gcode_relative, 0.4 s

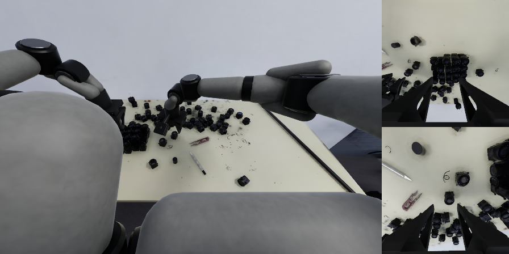R 468 134 75, 0 2 -100, 36 93 2, 48. L 397 332 170, 0 0 -100, 0 100 0, 54. Base. Camera 64 62 510, 69 0 -72, 0 -100 0

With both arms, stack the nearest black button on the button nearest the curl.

T1 G91 G1 X-13.6 Y-30.5 Z3.9 A-1.2 B0.1 C-2.2 S49.7
T2 G91 G1 X0.0 Y0.0 Z0.0 A0.0 B0.0 C0.0 S54.7
